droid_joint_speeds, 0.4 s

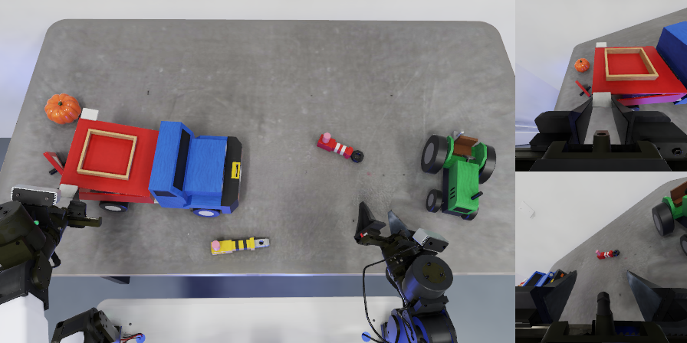R joints 7 1 0 -12 -4 38, 235 -260 117, 95 17 -27, -3 -80 -59, 88. L joints 22 43 27 -18 13 27, 268 370 147, 81 9 -58, -7 -97 -25, 32. Camera 9 -5 835, 41 -1 -91, -1 -100 1

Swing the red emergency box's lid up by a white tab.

[0.00, 0.00, 0.00, 0.00, 0.00, 0.00, 0.00, -0.57, -0.32, -0.01, 0.05, -0.69, 0.24, 0.76]
